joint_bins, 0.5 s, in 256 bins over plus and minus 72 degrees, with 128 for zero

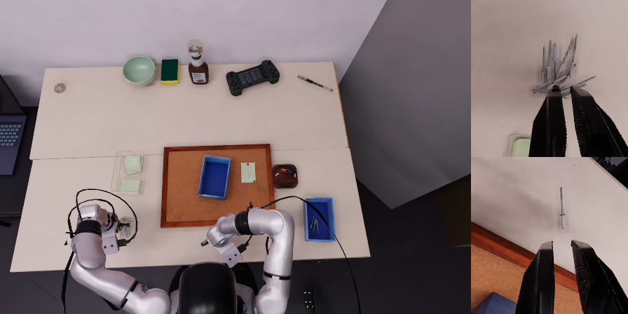R joints -115 -31 110 -16 -13 -28 49, 183 -8 60, 0 0 -100, -57 82 0, 15. L joints -103 78 -127 28 58 -63 6, 234 324 58, -1 -1 -100, -17 98 -1, 8. Camera 67 -46 1130, 35 -2 -94, -3 -100 1

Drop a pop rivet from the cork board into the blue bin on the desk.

143 142 133 141 109 128 120 50 146 119 128 135 133 143 138 23
